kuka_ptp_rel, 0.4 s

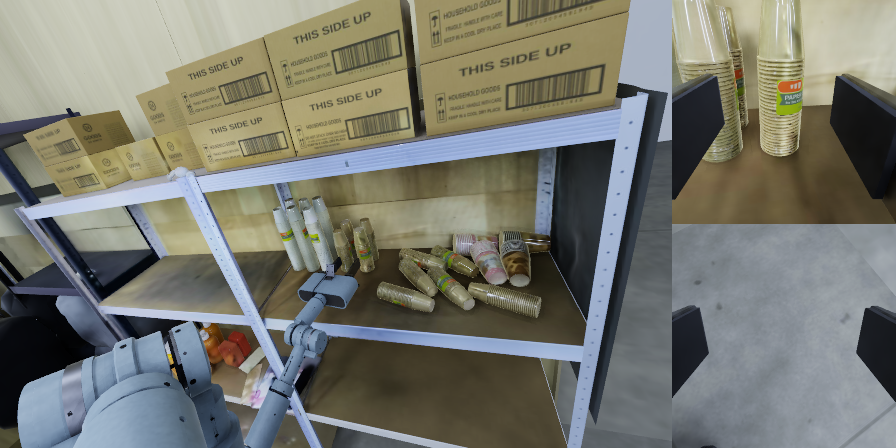R joints 114 -76 -88 -78 16 51 -6, 562 -421 -287, 57 -2 -82, 0 -100 3, 88. L joints -94 -91 64 -121 -4 19 -2, 561 718 104, 91 41 -1, 41 -91 1, 61. Base. Head 54 32. Camera 145 33 613, 47 78 -41, 77 -59 -24

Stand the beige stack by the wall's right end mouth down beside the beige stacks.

END
